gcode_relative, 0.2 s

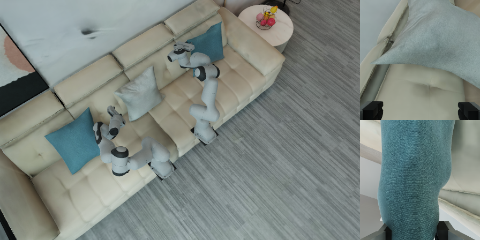R 652 -642 761, 18 -98 -9, 91 20 -36, 35. L 501 288 702, 74 -49 -47, -61 -17 -78, 78. Camera -700 583 2792, 34 -28 -90, -64 -77 0

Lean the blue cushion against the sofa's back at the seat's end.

T1 G91 G1 X-0.1 Y0.3 Z0.2 A-0.2 B-0.1 C-0.1 S0.0
